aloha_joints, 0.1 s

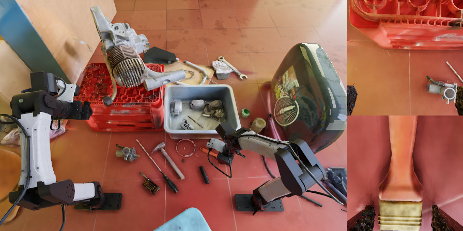R joints 30 88 43 -41 -3 -33, 206 -222 15, 3 7 -100, 89 -45 -1, 53. L joints 12 77 99 -84 7 10, 274 390 316, 48 -3 -88, 0 -100 3, 94. Camera -142 7 937, 54 2 -84, 1 -100 -1
[0.205, 1.336, 1.721, -1.468, 0.126, 0.170, 1.00, 0.525, 1.542, 0.750, -0.711, -0.058, -0.584, 0.56]

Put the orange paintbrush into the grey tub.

[0.205, 1.336, 1.721, -1.468, 0.126, 0.170, 1.00, 0.537, 1.538, 0.751, -0.708, -0.054, -0.572, 0.14]
